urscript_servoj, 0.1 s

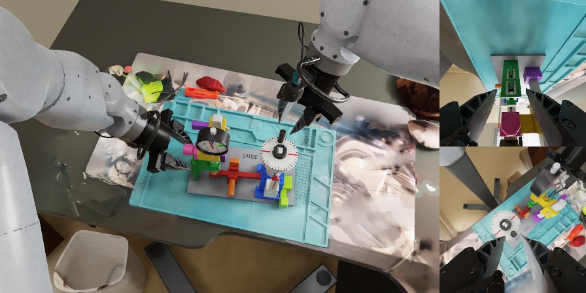R joints 29 -84 -58 -62 68 -25 72, 454 -34 223, -24 25 -94, 69 72 1, 29. L joints -29 -70 93 -89 86 37 37, 416 156 104, 2 -64 -77, 100 3 1, 51. Camera 83 40 790, 47 7 -88, 16 -99 0
servoj([0.5044, -1.4585, -1.0050, -1.0881, 1.1935, -0.4362, 1.2564]) # right
rq_move(166) # right
servoj([-0.5041, -1.2225, 1.6242, -1.5471, 1.4955, 0.6403, 0.6423]) # left
rq_move(98) # left

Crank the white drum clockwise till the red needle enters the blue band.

servoj([0.4956, -1.4633, -1.0107, -1.0995, 1.1849, -0.4321, 1.2366]) # right
rq_move(162) # right
servoj([-0.4901, -1.2298, 1.6181, -1.5449, 1.4959, 0.6393, 0.6303]) # left
rq_move(97) # left
